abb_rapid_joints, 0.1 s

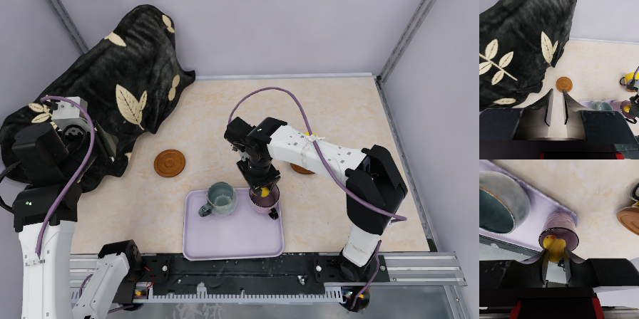R joints 48 103 82 -65 1 17, 203 -64 111, 4 5 -100, 52 -85 -2, 31. L joints 10 42 56 -36 12 0, 261 318 299, 93 -5 -37, -2 -100 9, 20. Camera -113 -17 855, 49 2 -87, 0 -100 -2
T_ROB_R: MoveAbsJ [48.1,102.9,82.0,-64.6,0.6,16.8], vmax, fine, tool0;
T_ROB_R: g_MoveTo 31.3;
T_ROB_L: MoveAbsJ [10.1,41.7,55.9,-35.8,12.3,0.1], vmax, fine, tool0;
T_ROB_L: g_MoveTo 19.7;

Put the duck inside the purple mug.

T_ROB_R: MoveAbsJ [48.0,104.2,77.5,-60.2,0.9,16.3], vmax, fine, tool0;
T_ROB_R: g_MoveTo 0.0;
